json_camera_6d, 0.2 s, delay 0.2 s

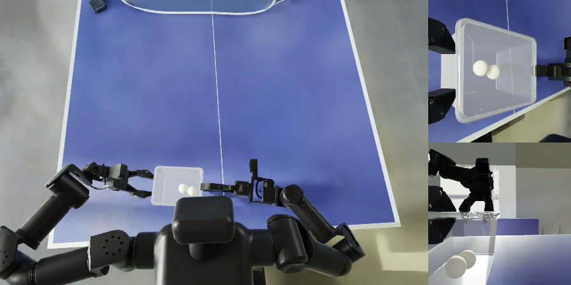R -41 178 1116, -100 -6 5, 3 32 95, 9. L -251 175 1139, 73 26 64, -6 95 -32, 53. Camera 1277, -1 -31 -95
{"right": {"position": [-0.041, 0.178, 1.116], "rotation": [0.072, -0.947, 0.313, 0.028, 0.315, 0.949], "gripper": 0.009}, "left": {"position": [-0.251, 0.175, 1.139], "rotation": [0.686, -0.193, -0.701, -0.057, 0.947, -0.316], "gripper": 0.053}}

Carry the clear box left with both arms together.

{"right": {"position": [-0.127, 0.161, 1.118], "rotation": [0.009, -0.951, 0.310, 0.015, 0.310, 0.951], "gripper": 0.000}, "left": {"position": [-0.333, 0.168, 1.142], "rotation": [0.683, -0.230, -0.693, -0.003, 0.948, -0.317], "gripper": 0.052}}
